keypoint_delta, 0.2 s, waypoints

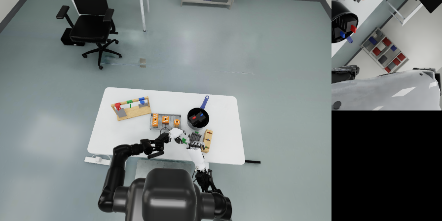R 181 879 247, -6 27 96, -70 -70 15, 82, tips -50 84 194, -51 196 179, -63 128 153, -84 130 144, -104 131 134. L 156 1137 316, 76 59 -29, 36 0 93, 58, tips 39 113 194, 41 192 191, 56 130 159, 76 134 150, 96 137 141. Camera 1147, 2 90 43, 100 -2 0

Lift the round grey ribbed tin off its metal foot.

R500500500497496501503503499t500500500i500500500 L499505502498500496501500504t500500500i500500500
